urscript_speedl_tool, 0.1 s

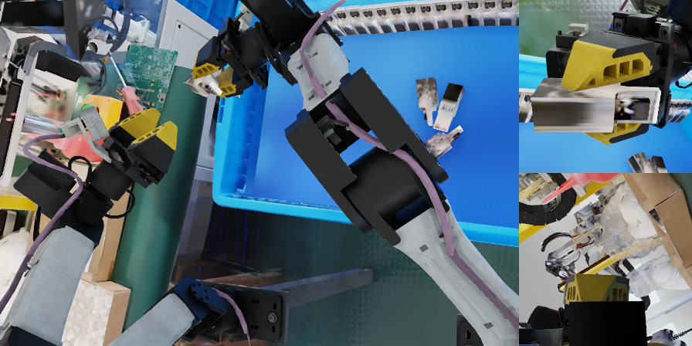R -413 591 247, -94 7 -32, 23 84 -48, 23. L -461 541 173, 59 25 76, 76 -50 -42, 94. Camera 882, -47 87 14, 88 47 0

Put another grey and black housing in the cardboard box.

speedl(in_tool([0.004, 0.002, 0.001, 0.02, -0.02, 0.03]), a=5) # right
rq_move(228) # right
speedl(in_tool([0.004, 0.010, 0.027, -0.07, -0.01, 0.13]), a=5) # left
rq_move(0) # left
